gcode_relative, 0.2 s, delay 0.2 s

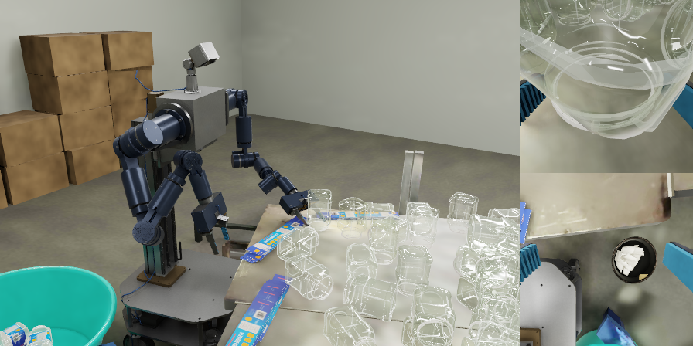R 310 -412 143, 29 4 -96, 4 -100 -3, 92. L 531 46 56, 73 -57 -38, -61 -79 0, 84. Camera 918 -1671 909, -33 88 -34, 94 35 0

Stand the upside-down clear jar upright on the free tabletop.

T2 G91 G1 X-1.6 Y1.7 Z10.3 A0.0 B0.0 C0.0 S43.8
